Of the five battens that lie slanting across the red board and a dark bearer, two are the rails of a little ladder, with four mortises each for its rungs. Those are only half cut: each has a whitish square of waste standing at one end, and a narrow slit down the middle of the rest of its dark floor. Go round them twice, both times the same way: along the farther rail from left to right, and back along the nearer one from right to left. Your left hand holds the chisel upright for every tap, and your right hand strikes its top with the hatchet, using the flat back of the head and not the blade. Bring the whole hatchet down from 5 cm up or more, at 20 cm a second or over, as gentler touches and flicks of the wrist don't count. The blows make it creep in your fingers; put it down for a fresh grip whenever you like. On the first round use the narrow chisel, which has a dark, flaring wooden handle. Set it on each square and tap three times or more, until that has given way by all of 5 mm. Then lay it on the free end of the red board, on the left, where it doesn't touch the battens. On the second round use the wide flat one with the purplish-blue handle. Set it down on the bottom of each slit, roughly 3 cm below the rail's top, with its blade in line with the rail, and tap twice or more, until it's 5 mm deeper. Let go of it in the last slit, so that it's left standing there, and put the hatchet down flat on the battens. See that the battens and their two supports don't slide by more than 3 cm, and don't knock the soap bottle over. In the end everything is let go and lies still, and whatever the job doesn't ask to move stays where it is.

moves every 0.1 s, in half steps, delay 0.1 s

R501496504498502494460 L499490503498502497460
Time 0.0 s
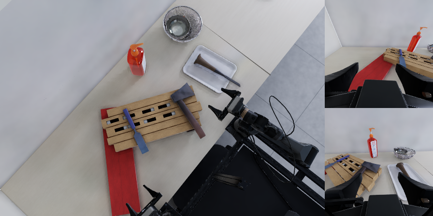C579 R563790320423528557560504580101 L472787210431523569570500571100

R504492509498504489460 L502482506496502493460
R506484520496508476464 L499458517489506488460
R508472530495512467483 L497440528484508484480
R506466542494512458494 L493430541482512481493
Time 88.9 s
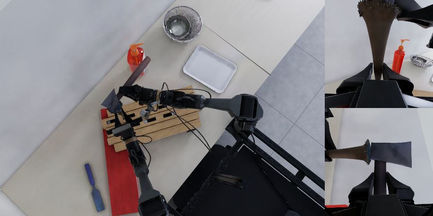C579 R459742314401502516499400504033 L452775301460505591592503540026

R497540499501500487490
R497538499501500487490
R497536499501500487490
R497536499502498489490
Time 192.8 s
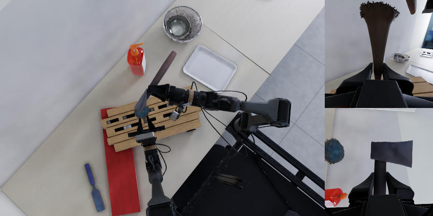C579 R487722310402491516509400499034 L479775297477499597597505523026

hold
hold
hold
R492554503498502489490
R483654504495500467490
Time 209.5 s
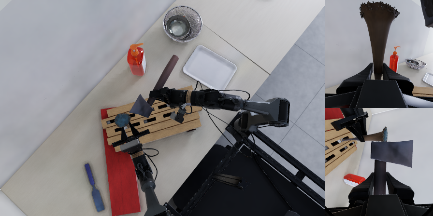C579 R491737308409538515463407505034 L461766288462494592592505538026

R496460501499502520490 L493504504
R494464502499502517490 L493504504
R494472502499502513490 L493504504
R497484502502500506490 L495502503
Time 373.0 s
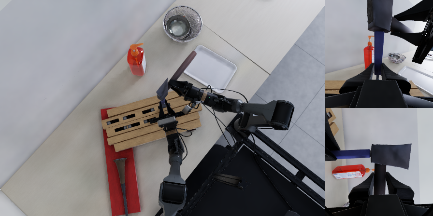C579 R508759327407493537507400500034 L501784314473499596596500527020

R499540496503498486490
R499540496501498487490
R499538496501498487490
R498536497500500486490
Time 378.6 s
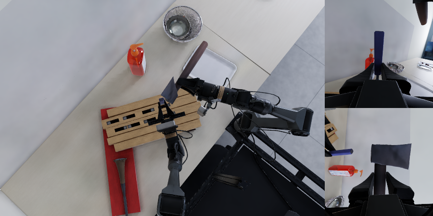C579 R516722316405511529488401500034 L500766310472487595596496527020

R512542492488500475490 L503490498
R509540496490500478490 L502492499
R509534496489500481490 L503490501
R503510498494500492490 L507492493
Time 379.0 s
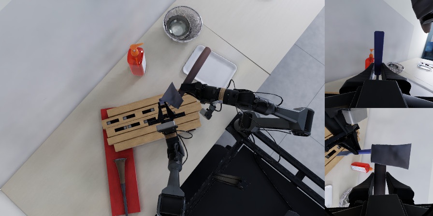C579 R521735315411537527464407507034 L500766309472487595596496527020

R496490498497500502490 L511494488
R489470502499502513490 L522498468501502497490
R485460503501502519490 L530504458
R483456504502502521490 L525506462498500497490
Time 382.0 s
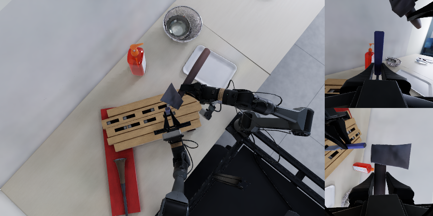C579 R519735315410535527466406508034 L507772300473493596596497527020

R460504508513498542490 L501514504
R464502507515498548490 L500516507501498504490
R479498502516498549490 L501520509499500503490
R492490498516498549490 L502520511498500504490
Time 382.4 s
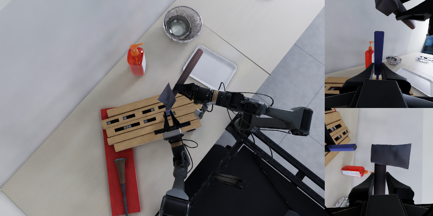C579 R513739316405514528486401502034 L507776301472495596596499527020

R499484496513500537490 L503510508
R508482494512500533490 L501506509
R513484494510500529490 L501502509503500501490
R515488490509498528490 L501504509
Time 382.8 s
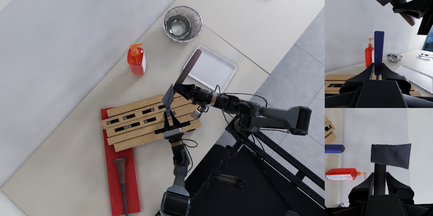C579 R513738317405491529508400494034 L507781302472498596596501528020

R511492488509498521490 L503504508501500502490
R507494488506496516490 L503506508
R503494491504496509490 L502504506500500500490
R501494490503496505490 L502500506
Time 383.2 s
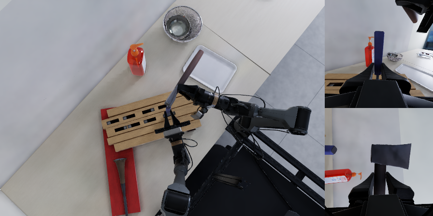C579 R515738317406482529517402491034 L507782302472499596596501528020

R499496491 L502504506
R498498494 L502502506
R498498494 L501502504
R499500496 L501502504
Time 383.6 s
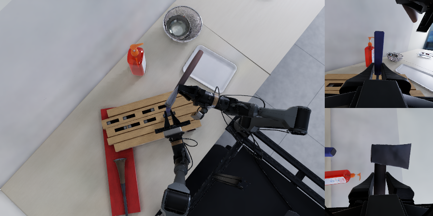C579 R515737316406480527518402491034 L507782303472498596596502528020

L501502504
L501502504
L501502504
L499502503
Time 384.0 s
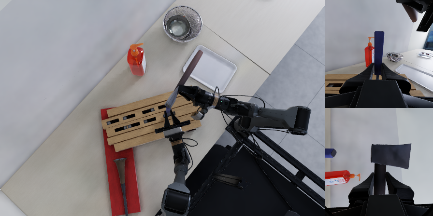C579 R515737315406480527518402490034 L507782303472498596596502528020

hold
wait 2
R488556503495500489490
R476660507490500468490
R480706506487502458490
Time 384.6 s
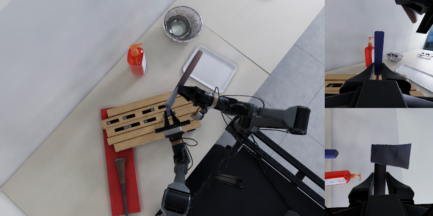C579 R514740316406481527517402491034 L507782303472498596596502528020

R489664505488502465490
R498586501494500477490
R501542497504500485490 L502494499
R501542497503500483490 L502494499
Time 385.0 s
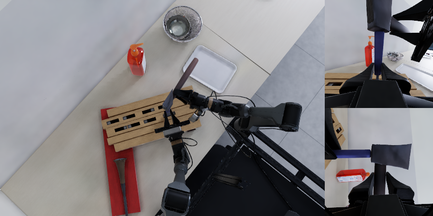C579 R513758317404492528507400498034 L507784303472499596596501528020

R501542497503500483490 L502494499
R501542497503500483490 L502494499
R501540497503500483490 L502494499
R501540497502500484490 L502496499
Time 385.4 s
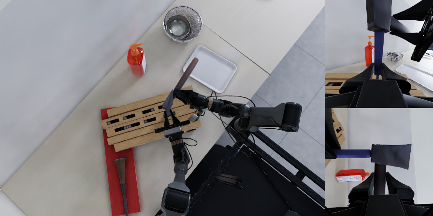C579 R513758317404492528507400497034 L507784303472499596596501528020

R500538500500500486490 L502496499
R500536500500500486490 L502496499
R500536500500500486490 L502496499
R501534497499500488490 L502496499
R501532497499500488490 L502496499
R500530500499500488490
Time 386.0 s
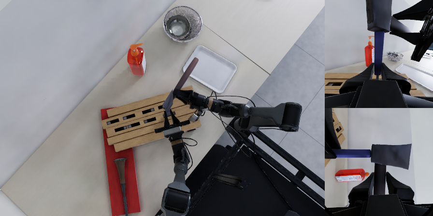C579 R513758317404492528507400496034 L507784303472499596596501528020

R500530500499500488490
R500528500499500488490
R501524497501500490490
R499524498501500490490
R500522500501500490490
R500522500502500492490
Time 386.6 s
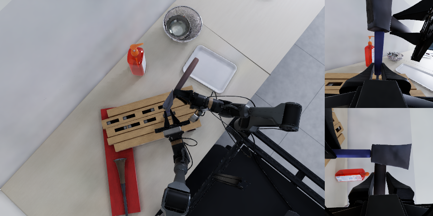C579 R513758316405492529507400496034 L507784303472499596596501528020

R500520500500500493490
R499516498500498493490
R499514498501498494490
R499516498500500493490
R499516498500500493490
R499514498500498493490
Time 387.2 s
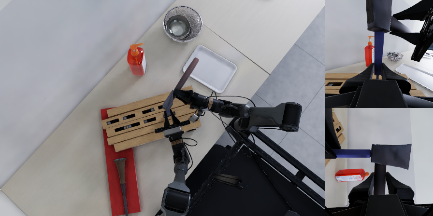C579 R513758316404492528507400496034 L507784303472499596596501528020

R500516500500500493490
R499516498500500493490
R499516498500500493490
R498516501500500493490
R498516501500500493490
R498488501502500499490 L500504500
R499460498503500505490 L500512500
R502436496505500511490 L498510501
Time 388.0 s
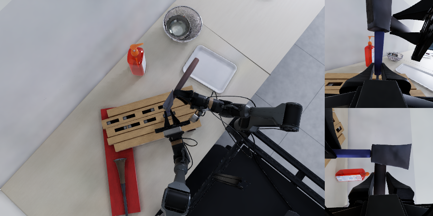C579 R513758316404493528506400496034 L507784303472499596596502528020

R503416498507500517490 L498508501
R504400499504500524490 L497508502
R506390501503500529490 L497508502
R506388498502500532490 L497508502
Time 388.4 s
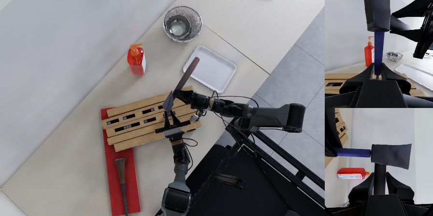C579 R513757316404498528501400494034 L507784303472498596596502528020

R509378499503500537490 L497508502
R511370498503498541490 L497508502
R513366498503500544490 L497508502
R515362497502498547490 L497506502
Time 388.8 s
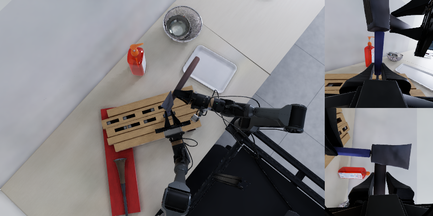C579 R513757316404500528498400493034 L508784303472498596596502528020

R515356497501498548490 L497506502
R515352497500498550490 L497506502
R515354497500498550490 L497506502
R515354497501498552490 L497506502
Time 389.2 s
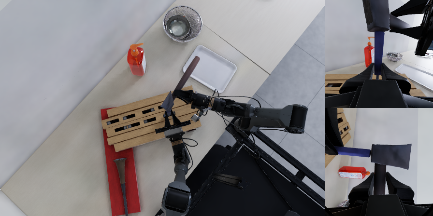C579 R513757316404502528496400492034 L508784303473497596596503527020

R515354497500498553490 L497506502
R515354497500498553490 L497504502
R515354497500500553490 L497504502
R515354497500498553490 L498504501
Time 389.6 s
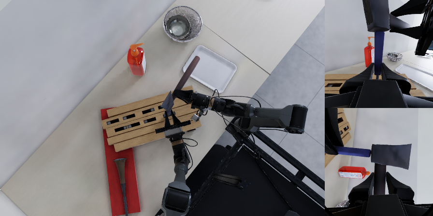C579 R513757316404502528496400491034 L508784303473497596596502527020

R517354496500498553490 L500504500
R516352494500498553490 L499504498496500505490
R515364497500500550490 L501504497496500508490
R513380498501500545490 L501504497497500507490
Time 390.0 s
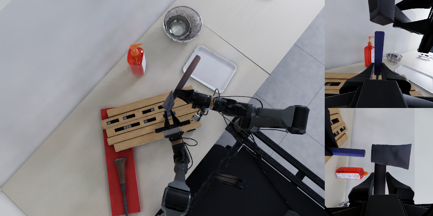C579 R514752315404498527499400492034 L507784303472497596596499528020

R512396499501500540490 L499504498496500505490
R511400502501500540490 L499504498496500505490
R510400501501500540490 L502504499496500505490
R512398499499500542490 L499502498
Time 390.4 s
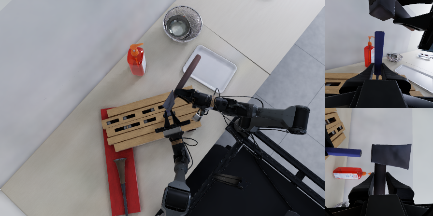C579 R514750315404497527501400491034 L507784303472497596596499528020

R512406499501500538490 L499502498
R512420499502500532490
R511442498502500525490
R506466498502500518490
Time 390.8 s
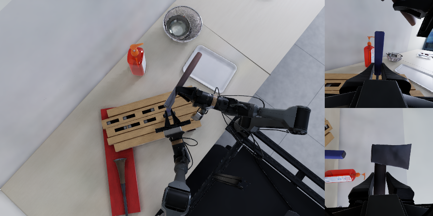C579 R514741316405486527512401492034 L508784303473498596596501527020

R504484499502500511490
R502494499
R499504498
R497510499
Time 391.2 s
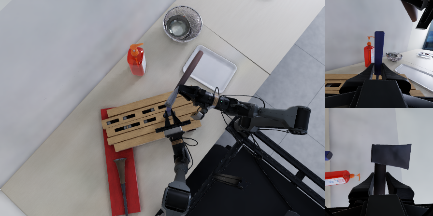C579 R515737316406479527519402491034 L508784303473498596596501527020

R497508499
R498508501
R498508501
R498508501
R497506499
hold
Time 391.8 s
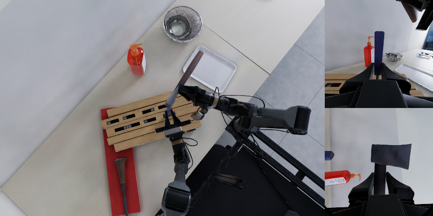C579 R515738316406480527519402491034 L508784303473498596596501527020

hold
hold
hold
R489554502497500488490
R477656506492500467490
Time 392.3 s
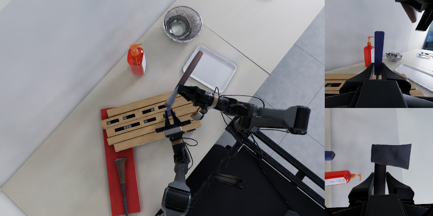C579 R515738316406480527518402491034 L508784303473498596596501527020

R480700506488500457490
R489660505490500463490
R498586501496500479490
R502540499504500488490
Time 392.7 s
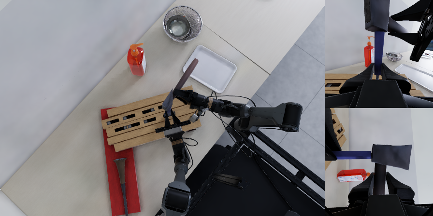C579 R513759316404493528506400498034 L508784303473498596596501527020

R500538500504500485490
R500538500503500483490
R500540500503500483490
R500538500502500484490
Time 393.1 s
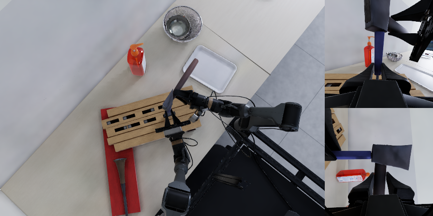C579 R513758316404492528507400497034 L508784303473498596596501527020

R500536500503500486490
R500534500503500486490
R500534500503500486490
R500532500501500487490
R500530500501502487490
R500530500499502488490
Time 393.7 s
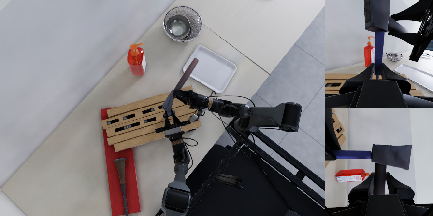C579 R513758316404492528507400496034 L508784303473498596596501527020

R500528500499500488490
R501528502498500489490
R501526502498500489490
R501524502499500491490
R501522502499500491490
R501522502499500491490
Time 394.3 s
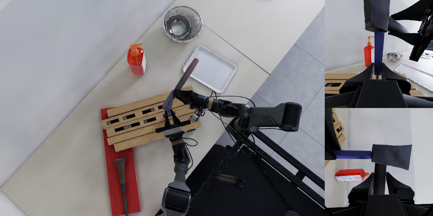C579 R513758316404492528507400495034 L508784303473498596596501527020

R500520500498500494490
R500520500498500494490
R500518500498500494490
R500518500498500494490
R500516500
R500516500
R500514500
R500516500
R500516500
R500516500501500494490
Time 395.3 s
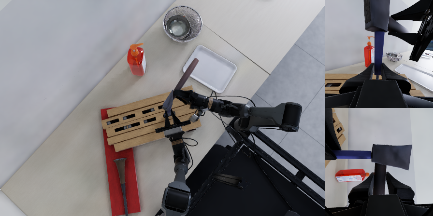C579 R513758316404492528507400496034 L508784303473498596596501527020

R500516500
R500516500
R500514500
R502512499
R502512499
R500496500502500499490
R500480500503500501490
R502452499504500507490
R503424498506500516490 L500498500
R505400497507500522490
R507376496508500530490 L499492498503500501490
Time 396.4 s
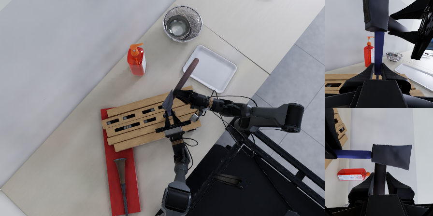C579 R513758316404497528502400496034 L508784303473498596596502527020

R509350492510498539490 L499486498506500501490
R509356492507498543490 L499486498506500501490
R512330489508498552490 L496482498507500500490
R512332489506498556490 L496482498507500500490
